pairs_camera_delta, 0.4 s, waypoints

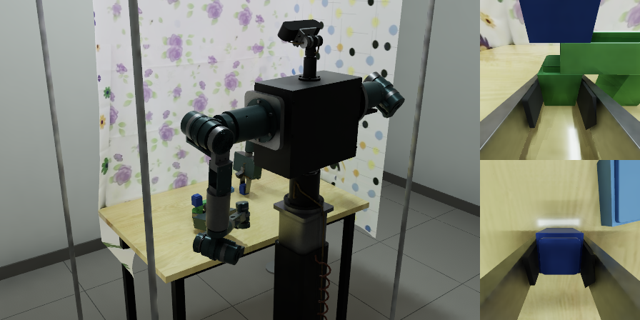R 20 129 2225, -11 96 26, -59 -27 76, 31. L -165 219 2004, -63 -5 77, 76 -22 61, 31. Camera 911, 0 -94 -34

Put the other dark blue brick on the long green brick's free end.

R: position x=-27 y=-64 z=-54 rotation rx=+0.6 ry=-0.3 rz=+0.3 grip=-31 | L: position x=+2 y=+4 z=-1 rotation rx=-0.2 ry=+0.1 rz=+0.2 grip=-31
